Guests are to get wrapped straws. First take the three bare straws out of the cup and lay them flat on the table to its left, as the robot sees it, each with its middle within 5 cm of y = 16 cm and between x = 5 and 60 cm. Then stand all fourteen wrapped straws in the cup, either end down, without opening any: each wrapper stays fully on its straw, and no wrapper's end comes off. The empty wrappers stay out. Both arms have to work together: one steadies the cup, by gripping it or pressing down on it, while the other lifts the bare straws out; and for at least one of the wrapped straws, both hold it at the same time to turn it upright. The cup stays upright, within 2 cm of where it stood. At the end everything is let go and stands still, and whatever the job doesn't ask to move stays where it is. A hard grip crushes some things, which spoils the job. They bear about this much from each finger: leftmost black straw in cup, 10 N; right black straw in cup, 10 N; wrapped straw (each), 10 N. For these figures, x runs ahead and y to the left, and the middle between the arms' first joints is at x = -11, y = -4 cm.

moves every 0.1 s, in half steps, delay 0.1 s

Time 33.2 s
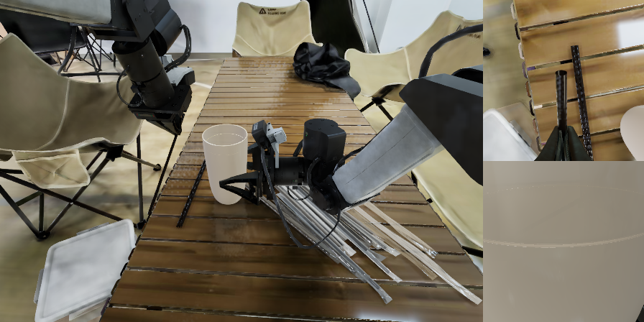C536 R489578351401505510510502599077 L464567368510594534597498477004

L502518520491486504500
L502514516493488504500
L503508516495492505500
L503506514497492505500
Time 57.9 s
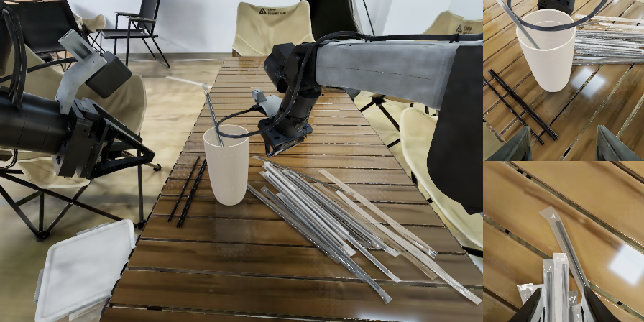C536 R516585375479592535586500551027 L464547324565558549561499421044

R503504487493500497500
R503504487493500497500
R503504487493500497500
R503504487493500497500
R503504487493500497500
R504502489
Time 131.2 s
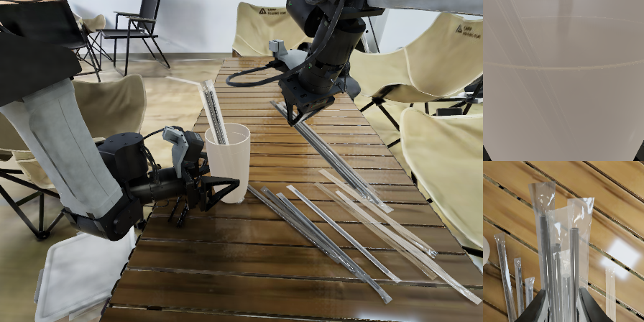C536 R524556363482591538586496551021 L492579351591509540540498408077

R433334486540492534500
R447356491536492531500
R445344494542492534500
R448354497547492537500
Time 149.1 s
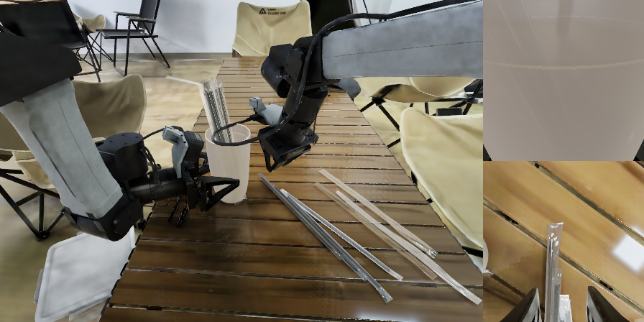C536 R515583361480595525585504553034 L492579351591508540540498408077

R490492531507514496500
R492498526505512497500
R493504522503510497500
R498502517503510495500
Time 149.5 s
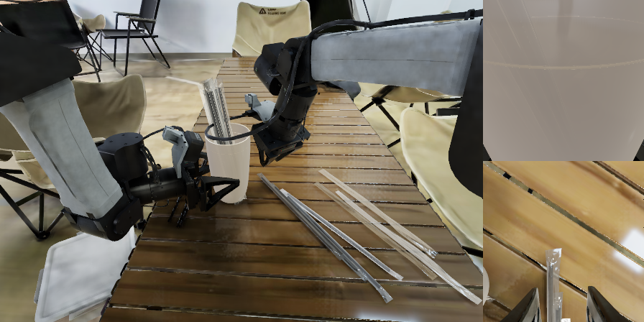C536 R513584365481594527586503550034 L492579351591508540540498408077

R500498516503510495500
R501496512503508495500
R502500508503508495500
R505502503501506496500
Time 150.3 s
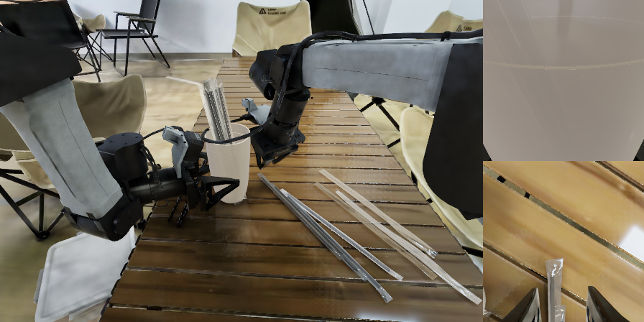C536 R511586366482595526587503549034 L492579351591508540540498408077

R506494507503506497500
R504494507505506497500
R504494507505506497500
R506494507505506497500
R506494507505506497500
R506494507505506497500
R504492507505506497500
R504492507505506497500
R502492508505504497500
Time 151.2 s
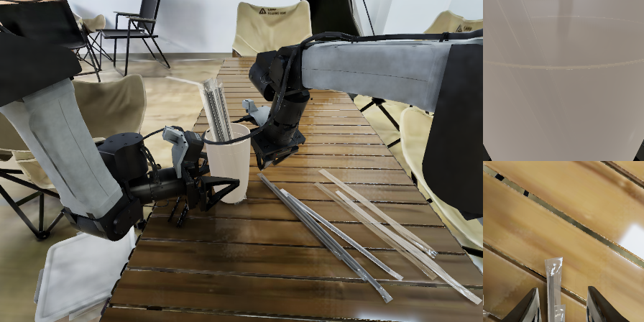C536 R512587366483595526588503548034 L492579351591508540540498408077

R502492508506504499500
R502492508
R502492508
R502488508
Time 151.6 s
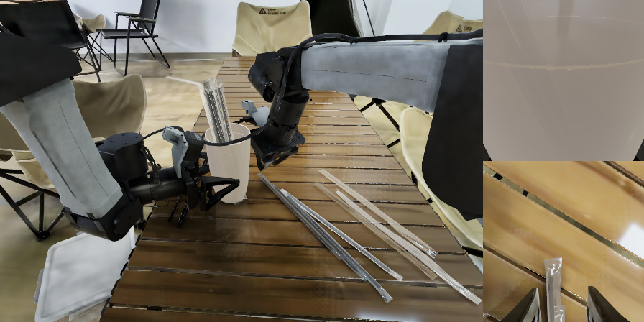C536 R512587366483595526588502548034 L492579351591508540540498408077

R502488508506504499500
R502488508
R501492504502502500491
R498496500500502502491
R494508493495500503495
R490520484489498505500
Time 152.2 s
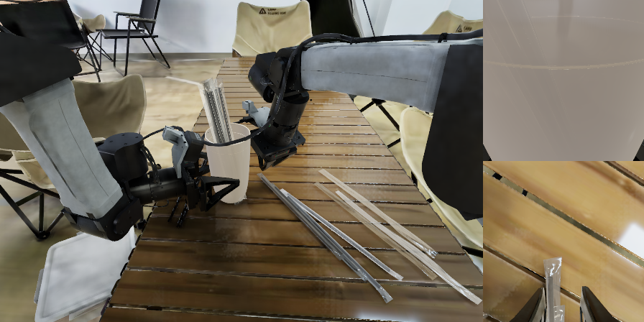C536 R512587366483595526588502548025 L492579351591508540540498408077

R494534483486500503500
R496544482486500501500
R499540486488500501500
R500534490492500500500
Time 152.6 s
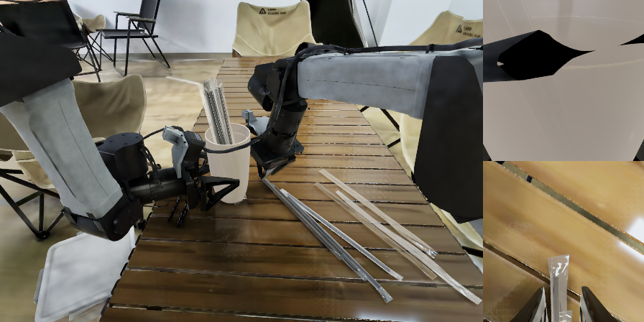C536 R511593364483596520587506548025 L492579351591508540540498408077

R500524492494502499500
R501520494
R501514496
R501512496
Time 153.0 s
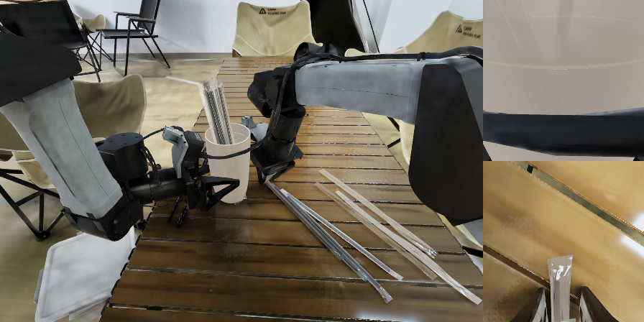C536 R511595363483597518587506548025 L492579351591508540540498408077

R501512496496502499482
R501512496496502499482
R501512496496502499492
R501512496
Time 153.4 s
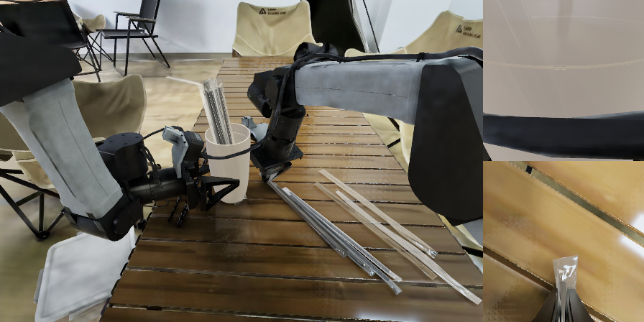C536 R511596363483597518587506548007 L492579351591508540540498408077

R501510496
R501512494
R501512494
R501512496
R499498496498502500500
R498486498500502502500
R495452503508502507500
R493418508512502510500
R490374512521502514500
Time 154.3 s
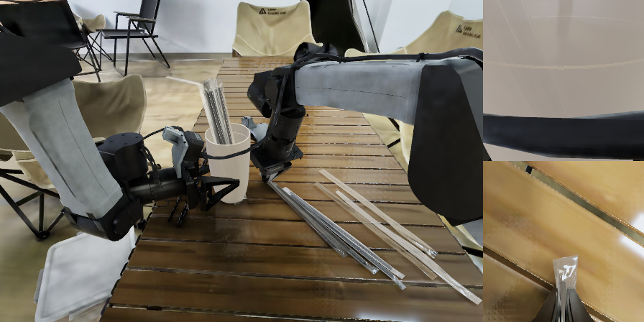C536 R511595363483597518587506548007 L492579351591508540540498408077

R490332519529502518500
R491350516526502515500
R500340516531500518500
R510340516531500520500
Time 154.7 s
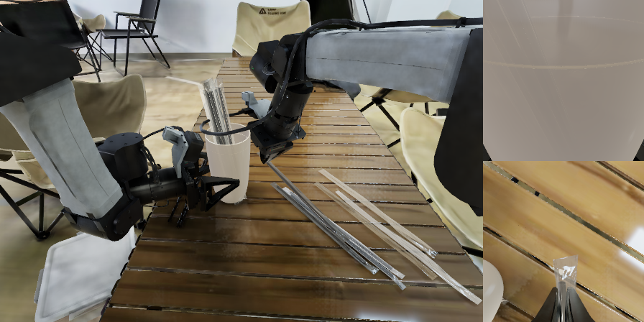C536 R510580365478594527587506549007 L492579351591508540540498408077

R523324520536498523500
R517352521533498519500
R527344529535498521500
R529342528538496522500
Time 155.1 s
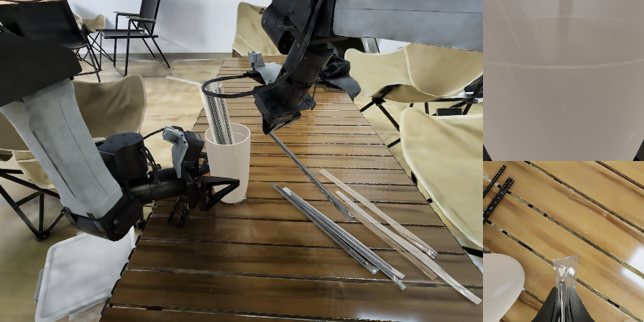C536 R511562366470588537586507550007 L492579351591508540540498408077

R528328526543496525500
R521352522538496522500
R512338516544496525500
R502332510549496528500
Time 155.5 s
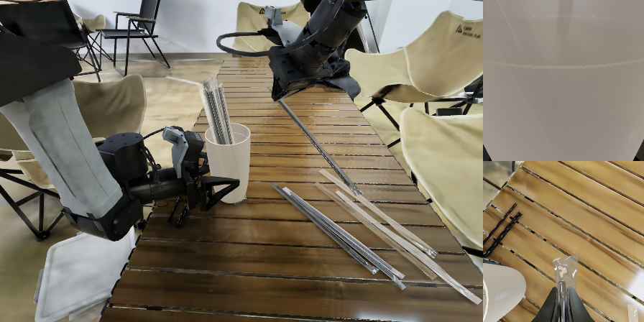C536 R515545369463579548585508552007 L492579351591508540540498408077

R490330502554496531500
R493354506547498526500
R487346505551498528500
R475346499554500531500
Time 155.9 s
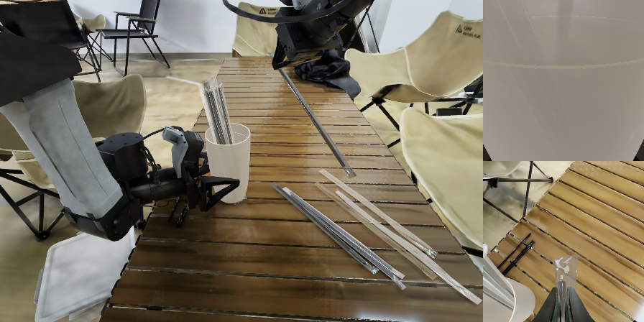C536 R514530368454566559583508555007 L492579351591508540540498408077

R467344489557500535500
R457332481564500537500
R465348489554500533500
R471342490557504535500
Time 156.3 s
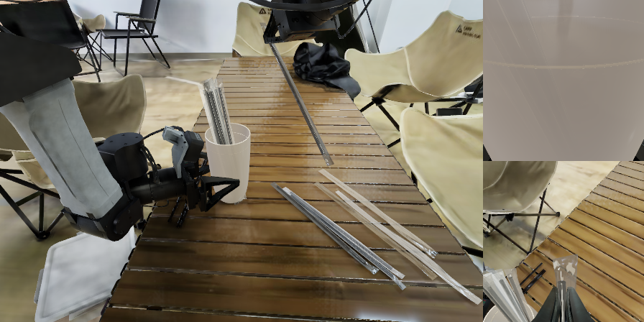C536 R509519366446550568581507559007 L492579351591508540540498408077

R475340491557506536500
R471336482562506538500
R480352482552506531500
R483342479554506533500
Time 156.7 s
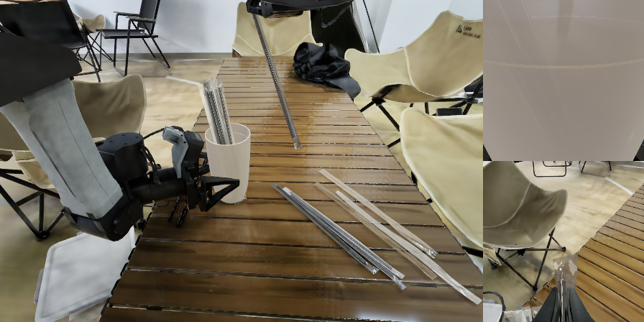C536 R502507364441530575579504561007 L492579351591508540540498408077

R487334476557508536500
R483324469560508540500
R492348471551506534500
R493342467551506536500
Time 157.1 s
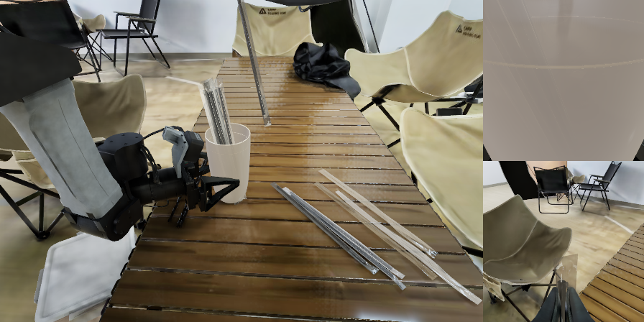C536 R495494363439508578579501562007 L492579351591508540540498408077

R500352471549508536500
R497352468549508536500
R488406474532504524500
R486458485515502513500
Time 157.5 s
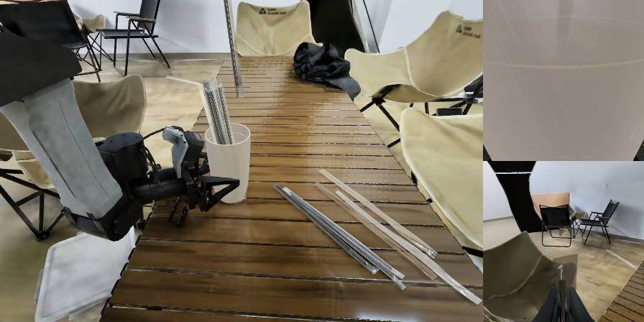C536 R491482359439488578579500562007 L492579351591508540540498408077

R487494497505502503500
R494500501
R493508504500504500500
R494510501498504498500
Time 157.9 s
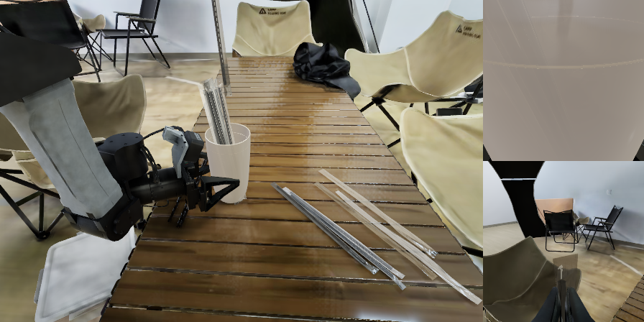C536 R488482358437486577578500563007 L492579351591508540540498408077

R492514502498504498500
R492516502495504497500
R497514503
R498512502498504498500
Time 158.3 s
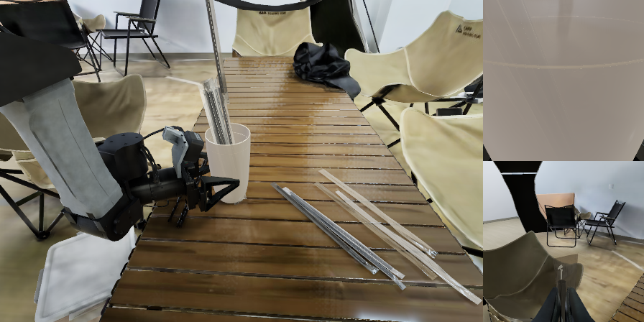C536 R485486358437490577577500564007 L492579351591508540540498408077

R499508504498504498500
R499510504
R497512503498502498500
R498504502
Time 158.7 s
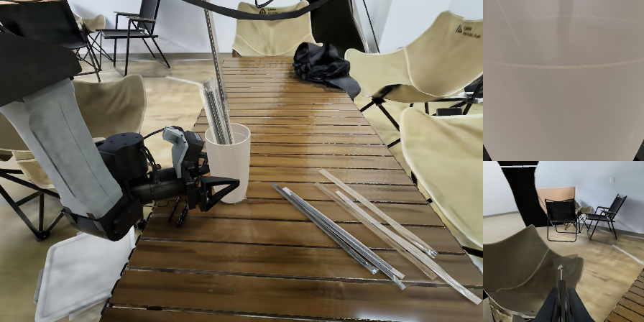C536 R484488358436493577577500564007 L492579351591508540540498408077

hold
R502494500
R504492499
R504490499
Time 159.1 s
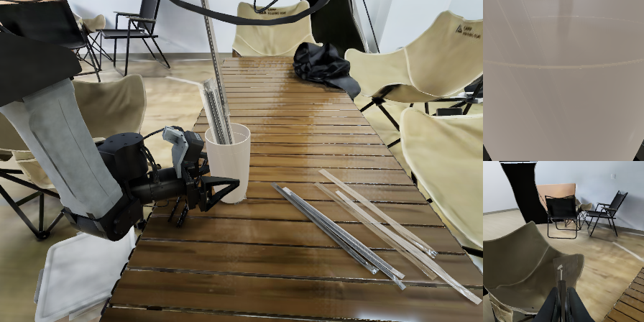C536 R484490359436494577577500564007 L492579351591508540540498408077

R504490499
R504490499
R504490499
R504490499
R504490499
R504490499
R504490499
R504490499
R504490499
R504488499
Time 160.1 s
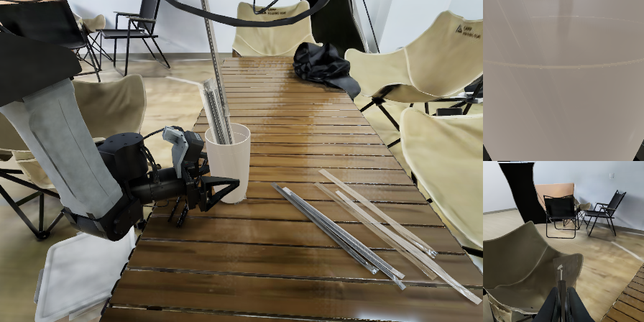C536 R484490359437494577577500563007 L492579351591508540540498408077

R502490498
R502490498
R502492498
R503504497
R505518495
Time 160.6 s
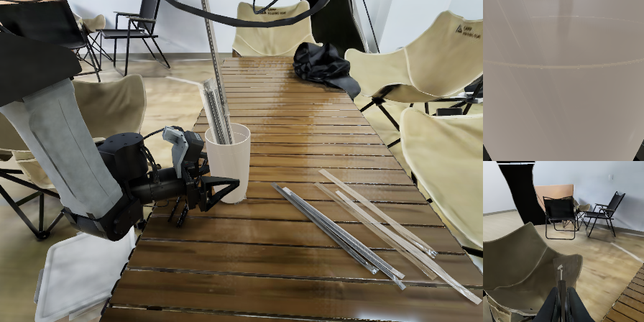C536 R484490359437494577578500563007 L492579351591508540540498408077

R508544492
R511554485
R515532482507500505500
R516514480512500508500
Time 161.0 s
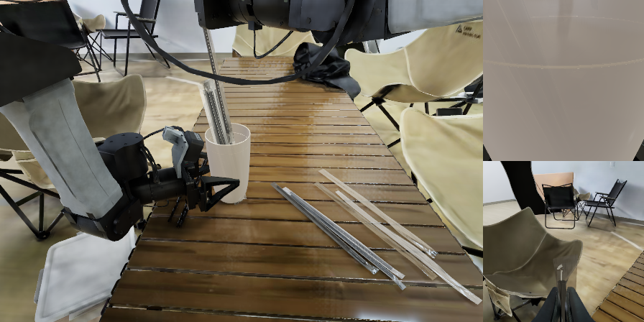C536 R484506359437501578578500563007 L492579351591508540540498408077

R518500478515500511500
R518496478515500511500
R516510480515500511500
R515516482515500511500
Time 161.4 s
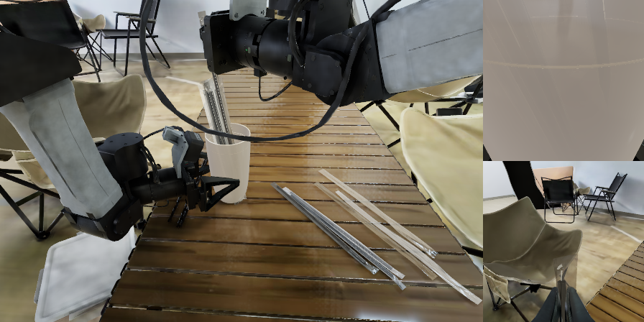C536 R485517357437501578578500563007 L492579351591508540540498408077

R511504485515500511500
R508506490512500510500
R503512495512500510500
R502532498510500506500
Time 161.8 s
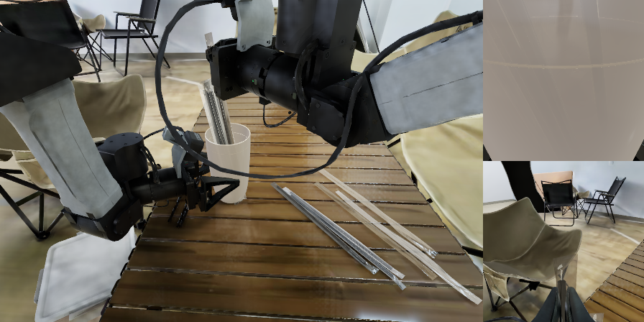C536 R487523355437497578578500563007 L492579351591508540540498408077

R498550500505500503500
R495552503
R495546503
R497530503505498503500
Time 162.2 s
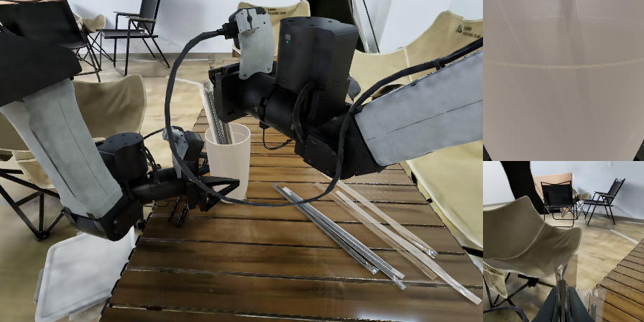C536 R487532355438496578578500562007 L492579351591508540540498408077

R498520502505498503500
R498506502
hold
R500498502502498502511
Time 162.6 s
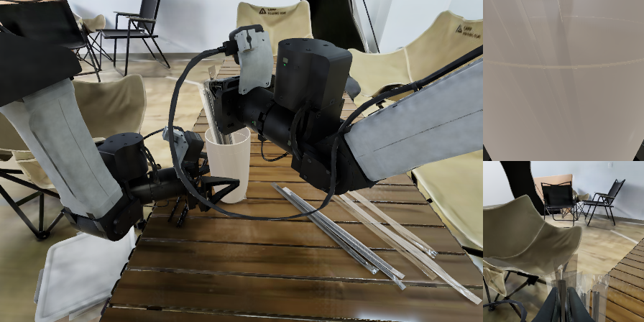C536 R487535355438494578578500562007 L492579351591508540540498408077

R498502502502498500511
R498504500500498500506
R498506502
R498506502
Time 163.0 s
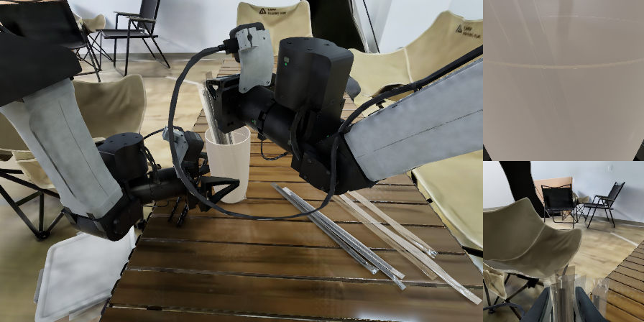C536 R487535355438493578578500562017 L492579351591508540540498408077

R498506502
R498506502
R498506502
R508498490
R518490478
R534472460
R547440444
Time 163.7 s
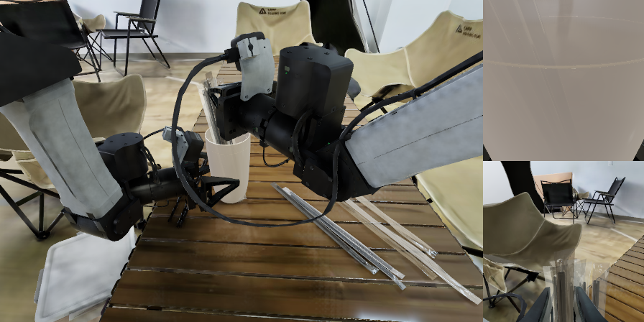C536 R489540353438498578578500562017 L492579351591508540540498408077

R553410435508500507500
R567422442507500505528
R577458452500500500528
R570490466495500495516
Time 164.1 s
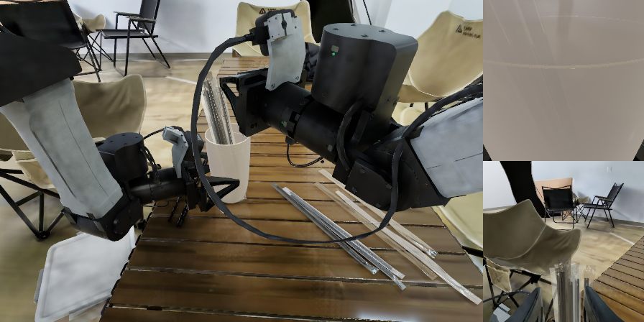C536 R496530344437493578578500563037 L492579351591508540540498408077

R565522496490500492500
R553540517488498490500
R551558528485498489500
R538550522488498490500
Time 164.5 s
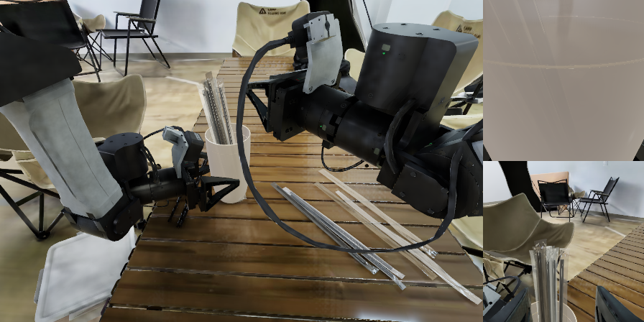C536 R507532344439497579579500561045 L492579351591508540540498408077

R533564521480496486500
R535572521473496479500
R538568522471498480500
R534556517466500475500
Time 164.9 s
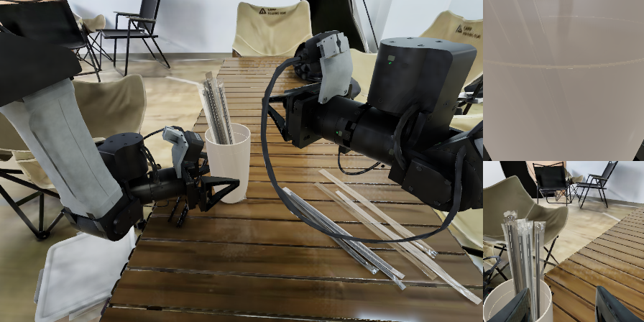C536 R513541348440508579580500561045 L492579351591508540540498408077

R523540509461500470500
R515524503458500466500
R520514498455502465500
R527514492453504463500
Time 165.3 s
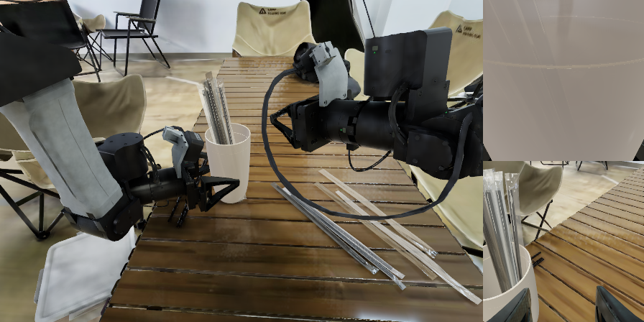C536 R516548351443530576580500560045 L492579351591508540540498408077

R532516489451506462500
R536522486450506460500
R539530483448508458500
R541546483445508457500
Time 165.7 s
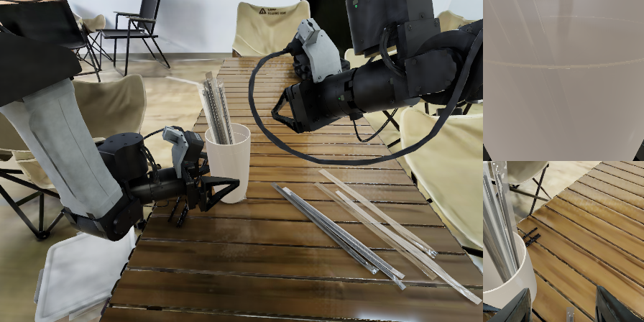C536 R517546352449552569580500559045 L492579351591508540540498408077

R544556478441508456500
R545554474441508456500
R545548472443508457500
R544566470444506459500
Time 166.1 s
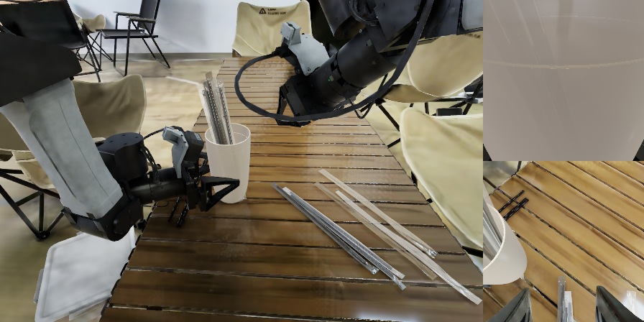C536 R519551353462574556582498557045 L492579351591508540540498408077

R542588466444504461500
R537584463454504467500
R533586464461502474500
R526576470469502480500
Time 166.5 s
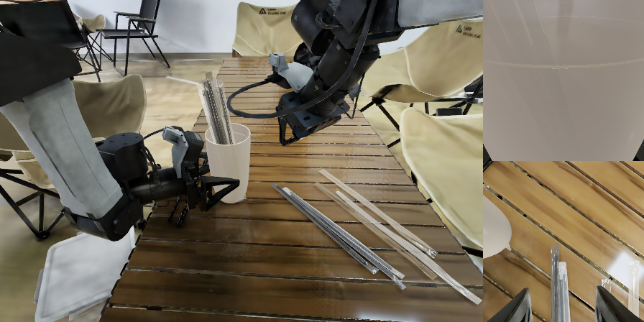C536 R522563352476589538583498556045 L492579351591508540540498408077

R516570482474500485500
R513560487479500486500
R511548487481500488500
R509534486486500491500
